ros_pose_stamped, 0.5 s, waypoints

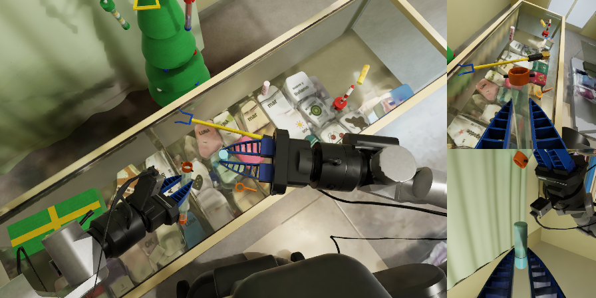R 316 -9 337, 34 94 0, -94 34 -1, 17. L 320 90 162, 41 -76 -52, -77 -59 26, 22. Camera 186 31 910, 25 -6 -97, -25 -97 0
right_pose: {position: {x: 0.3158, y: -0.0086, z: 0.3372}, orientation: {x: -0.410, y: 0.578, z: 0.403, w: 0.579}}
right_gripper: {position: 0.0165}
left_pose: {position: {x: 0.3197, y: 0.0904, z: 0.1618}, orientation: {x: 0.806, y: -0.328, z: 0.379, w: 0.314}}
left_gripper: {position: 0.0218}

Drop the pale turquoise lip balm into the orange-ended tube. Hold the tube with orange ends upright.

right_pose: {position: {x: 0.3160, y: -0.0086, z: 0.3373}, orientation: {x: -0.410, y: 0.578, z: 0.403, w: 0.580}}
right_gripper: {position: 0.0000}
left_pose: {position: {x: 0.3188, y: 0.0464, z: 0.1896}, orientation: {x: 0.684, y: -0.400, z: 0.468, w: 0.391}}
left_gripper: {position: 0.0000}
